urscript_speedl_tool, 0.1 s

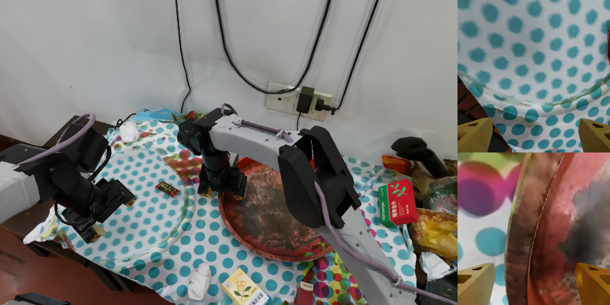R -10 653 433, 13 99 1, 98 -12 -17, 61. L -245 560 316, 12 97 22, 66 -25 71, 65. Camera 674, 0 75 66, 100 0 0

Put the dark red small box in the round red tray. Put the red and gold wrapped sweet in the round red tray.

speedl(in_tool([-0.060, 0.059, -0.068, 0.11, 0.01, 0.02]), a=5) # right
rq_move(89) # right
speedl(in_tool([0.012, 0.055, 0.021, 0.13, -0.03, -0.07]), a=5) # left
rq_move(81) # left
